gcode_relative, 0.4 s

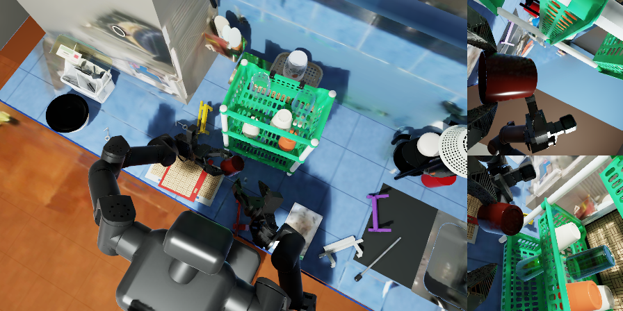R 359 -21 276, 67 55 -50, 36 -83 -43, 85. L 378 61 207, -1 -98 22, -88 11 46, 73. Camera 124 -81 1435, 24 12 -96, 46 -89 0

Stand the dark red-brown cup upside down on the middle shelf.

T1 G91 G1 X0.0 Y0.0 Z0.0 A0.0 B0.0 C0.0 S85.2
T2 G91 G1 X5.5 Y-40.8 Z7.3 A-6.9 B-3.2 C9.2 S31.6
